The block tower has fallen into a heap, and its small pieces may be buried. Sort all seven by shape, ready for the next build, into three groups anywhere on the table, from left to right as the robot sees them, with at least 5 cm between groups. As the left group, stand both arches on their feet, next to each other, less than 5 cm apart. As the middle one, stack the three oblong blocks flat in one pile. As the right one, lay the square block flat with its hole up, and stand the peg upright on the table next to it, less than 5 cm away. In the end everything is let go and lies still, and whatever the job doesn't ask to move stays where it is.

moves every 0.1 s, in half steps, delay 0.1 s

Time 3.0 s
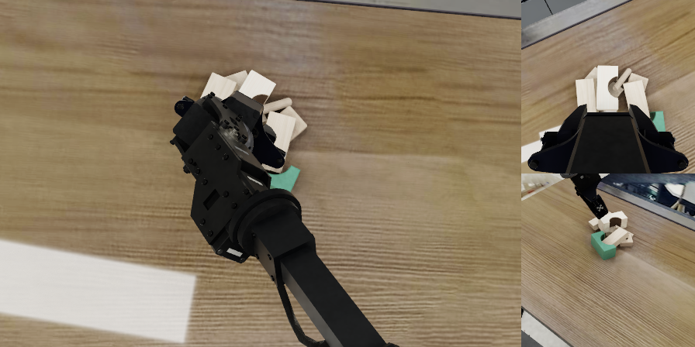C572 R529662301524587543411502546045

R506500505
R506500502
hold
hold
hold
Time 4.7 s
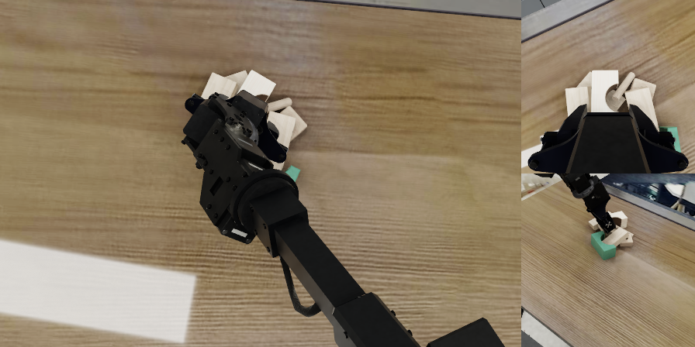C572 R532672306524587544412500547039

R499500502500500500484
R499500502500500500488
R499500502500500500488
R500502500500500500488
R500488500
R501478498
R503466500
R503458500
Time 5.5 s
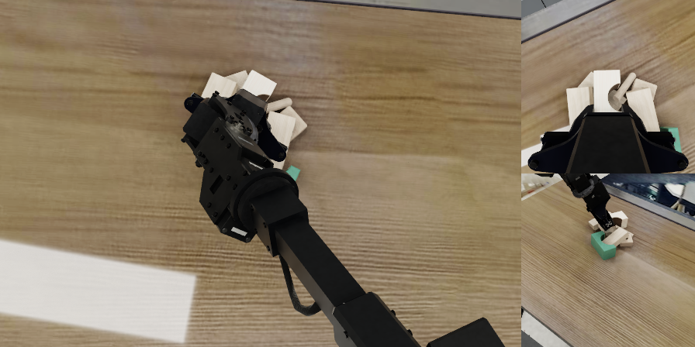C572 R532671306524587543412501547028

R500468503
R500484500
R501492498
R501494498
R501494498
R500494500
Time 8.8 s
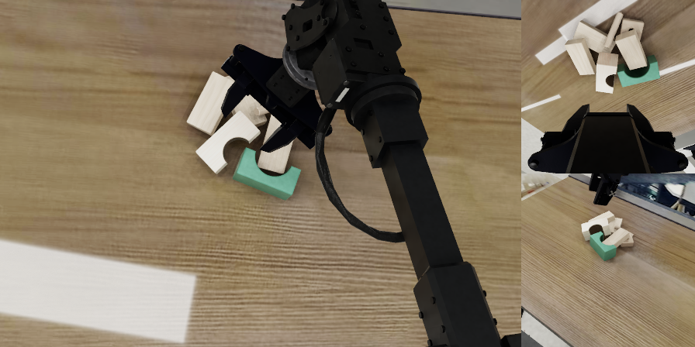C572 R531652300475595481423493564039

R521542525480510510500
R508546513479508512500
R505546511480506510500
R504542508484504508500
R505528504489502505500
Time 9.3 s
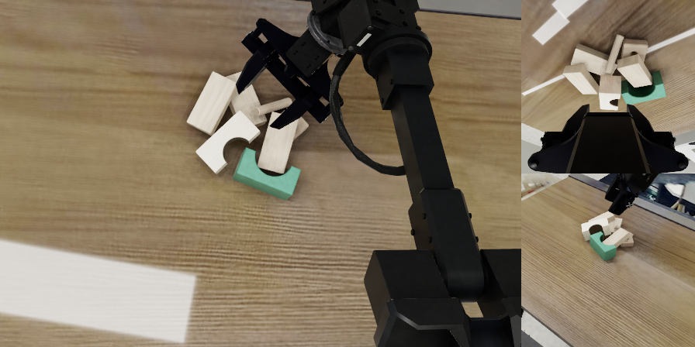C572 R534660306464588469428495569039

R500522497494502501500
R495520494
R493520492
R491520491
R491520491497498500500
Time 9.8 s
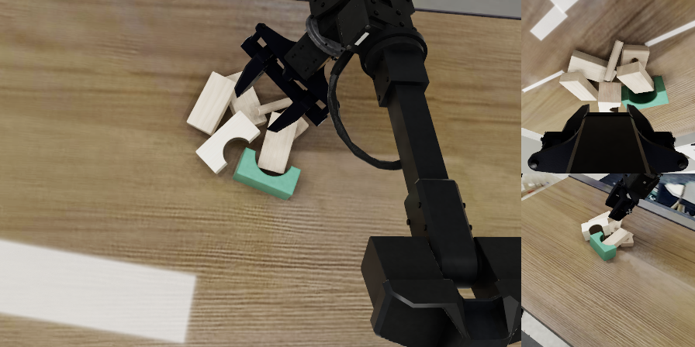C572 R534663306463587467429496570039

R491520491
R493518492
R493514492
R494512495
R495512496
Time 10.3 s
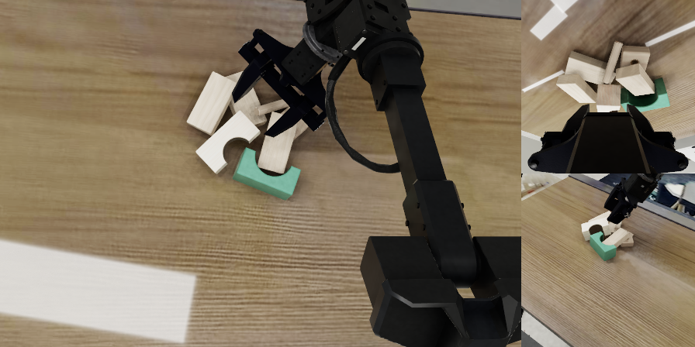C572 R533664305463586466429496570039

R495510496
R494510495
R497506498
R498504499
hold
hold
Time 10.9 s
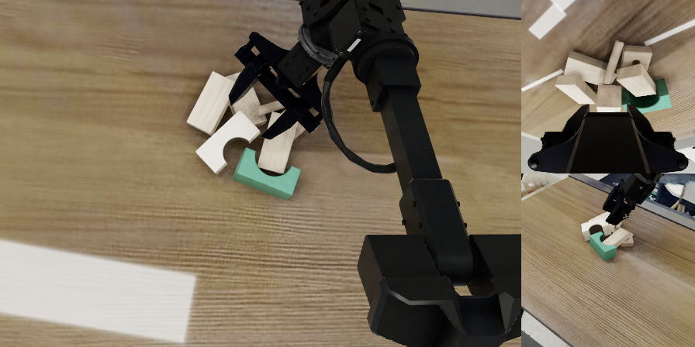C572 R533665305463586466428497570039

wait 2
R494514495
R485530489
R485530487
R488526486
R493512492
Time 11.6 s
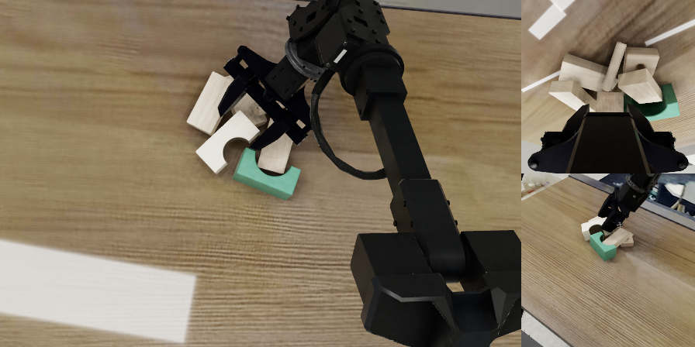C572 R531671303462586466429497570039

R498502499
R499500502502498501477
R500500500502498501477
R500500500501500498486
R500500500501500498489
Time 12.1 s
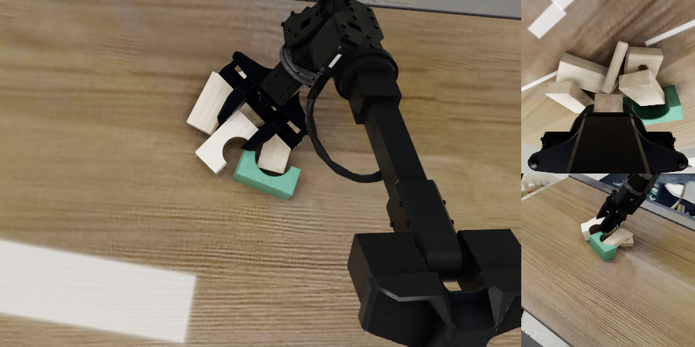C572 R530672302462586466428496569028

R500500500500500500489
R502500501500500500489
R500486503
R499472504503502500490
R500462503501502498490
R504456501501500496490
R503450500
R500450503
R501464506
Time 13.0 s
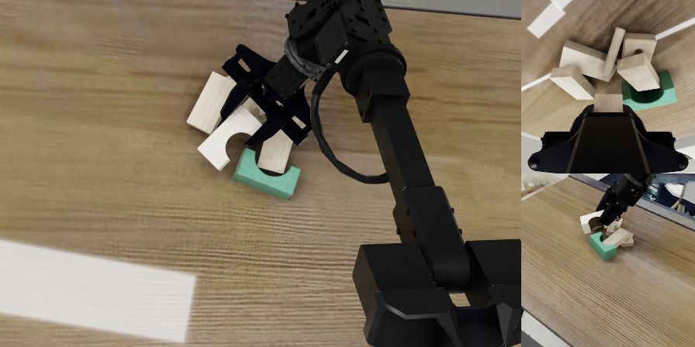C572 R530666302463586465428497570028

R500482503
R502490501
R502492501
R502490501
R502490501
R502494501
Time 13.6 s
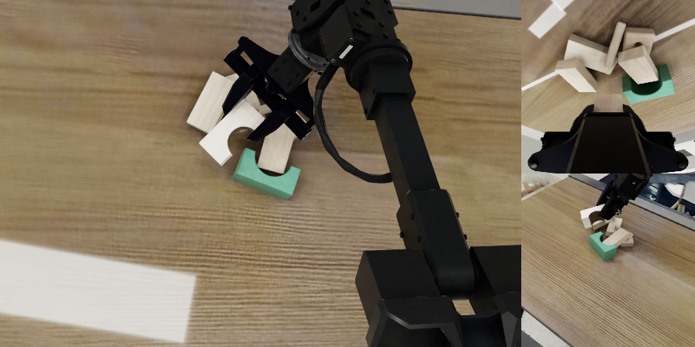C572 R530663302463586466428497570028

R500494500
hold
hold
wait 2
R498496489514494495490
R495494479527488487490
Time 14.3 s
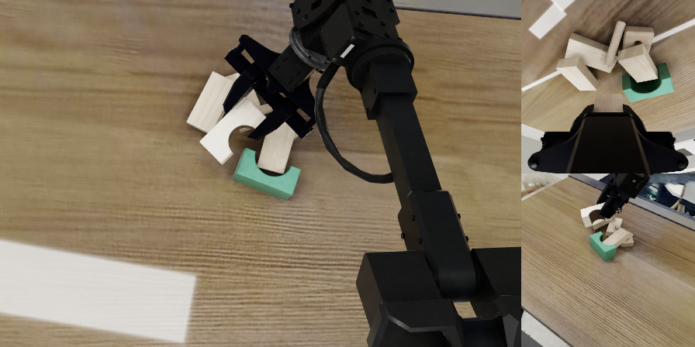C572 R530662302464587467428497570028

R491488471533486485490
R486490468532484486490
R486490468531484485490
R488494466529486484490
R488494466531488485490
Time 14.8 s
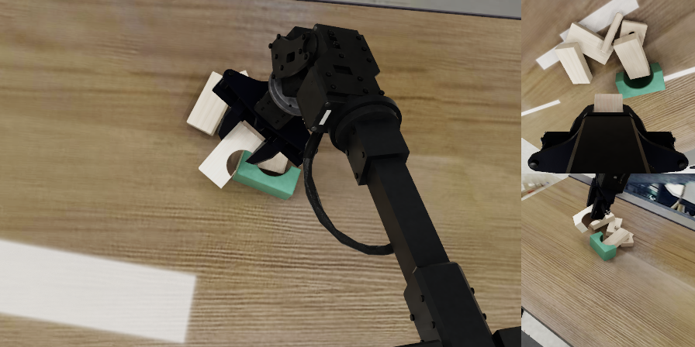C572 R529661296480597489421490560028

R488496466531488485490
R486496468531486485490
R485498467531484485490
R486498465531484485490
R486498465531486485490
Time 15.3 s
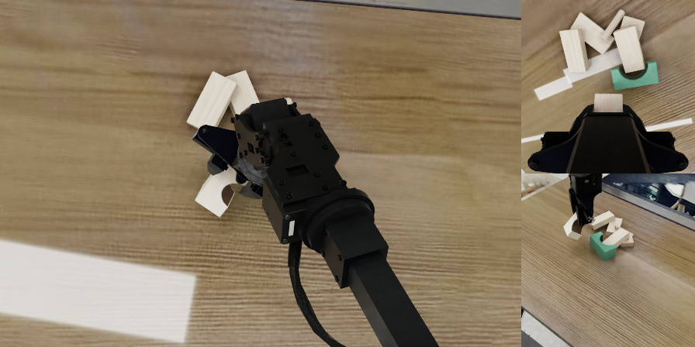C572 R528661289493599512414488550028

R483500465531486485490
R483502465529484487490
R483504463528482486490
R484504464528482486490
R482508464528482486490
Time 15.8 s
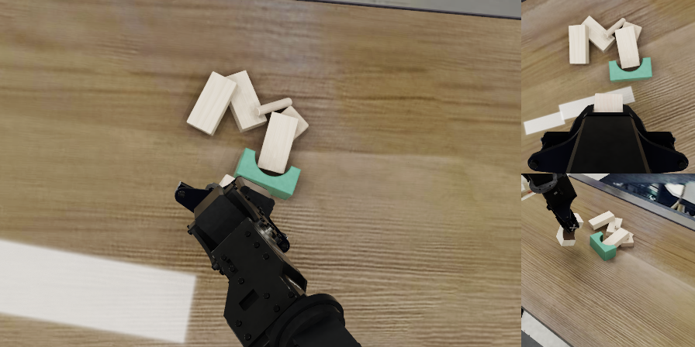C572 R526661281507591541408490538028

R482512464528482486490
R485518467523482485490
R490522470516484485490
R495522476512488484490
R497518483505492489490
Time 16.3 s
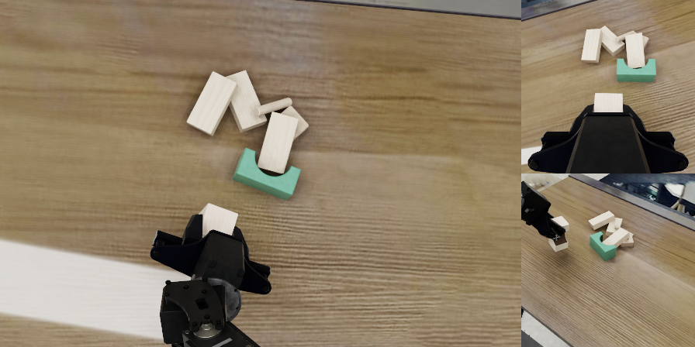C572 R524662276511576563404493526028

R499520487502494494490
R501522491502496494490
R503524492501496491490
R506526492503496492490
R506524492503496492490
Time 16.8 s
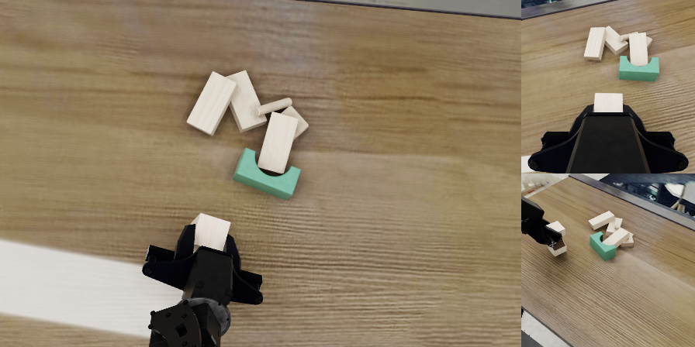C572 R523665275512572569403495523028

R506516492498498493490
R503510492
R504508495
R504508495
R504508495
R504508495
R505506496
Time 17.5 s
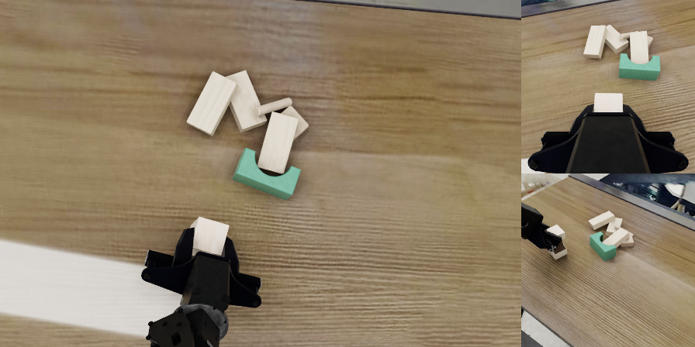C572 R523667275513570570402496521028

R502504497
R502504497
hold
hold
hold
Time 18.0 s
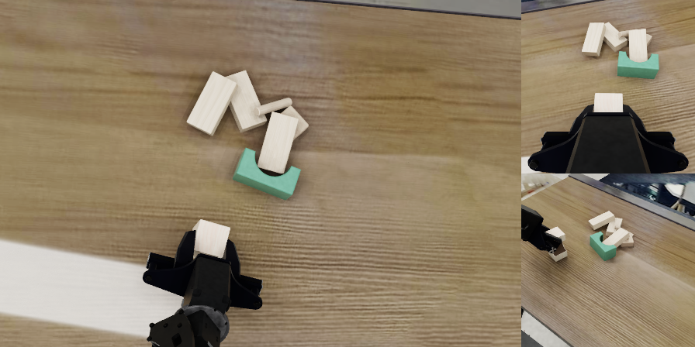C572 R523668274513571569402498521028

hold
R500502500
R500506500
R500506500500500500517
R500502500502500501517
R499500502502500501512
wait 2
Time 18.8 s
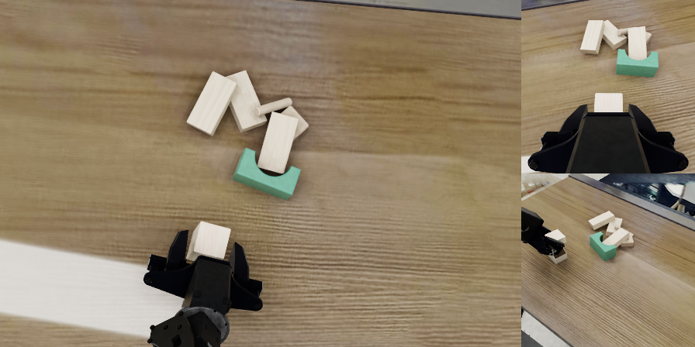C572 R524669274514571569402498521044

hold
hold
R499482494
R496464485
R491462489502514504500
R488466496505524506500
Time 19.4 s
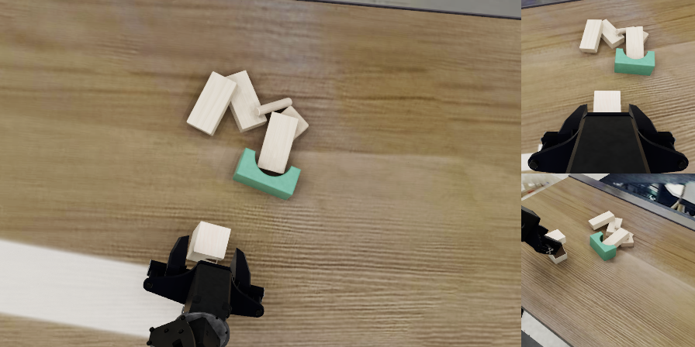C572 R524666272516572567403499524044

R486480499502528501500
R486488499498532499500
R486492502499534502500
R486496505499534502500
R490496507499538502500
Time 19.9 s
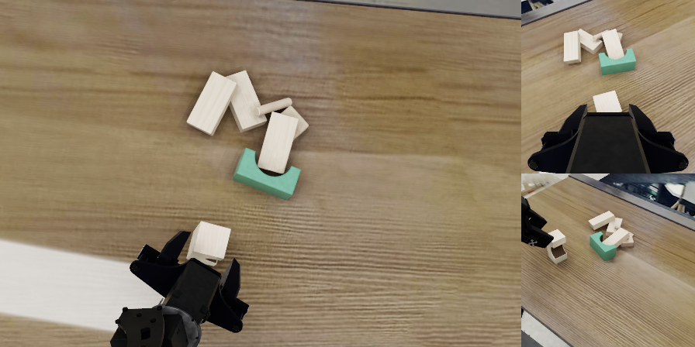C572 R522662271534572560414498551044

R493498510499540502500
R493500510499538502500
R493500510499538502500
R491500509497538500500
R493500510497538500500
